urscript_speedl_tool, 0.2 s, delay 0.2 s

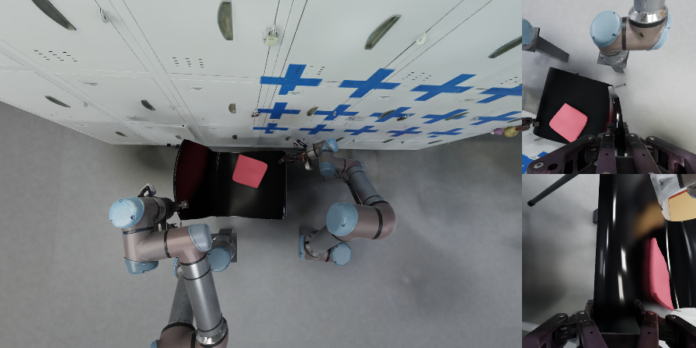R 250 1295 190, -73 66 -20, -67 -74 -1, 58. L -228 905 -47, 18 98 0, -96 18 -22, 14. Camera 1327, 9 99 9, 100 -9 0

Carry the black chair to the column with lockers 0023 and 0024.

speedl(in_tool([-0.007, 0.040, 0.041, 0.00, 0.00, 0.00]), a=5) # right
rq_move(118) # right
speedl(in_tool([-0.013, 0.057, -0.011, 0.00, 0.00, 0.00]), a=5) # left
rq_move(255) # left
